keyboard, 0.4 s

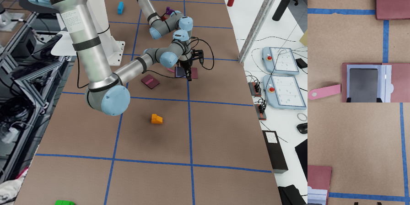R 229 898 839, 29 96 -1, -3 0 -100, 31. L 196 937 980, 4 100 -5, 100 -5 -9, 41. Camera 1001, 1 81 59, 100 -1 0

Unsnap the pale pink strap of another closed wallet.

L> r5 x41
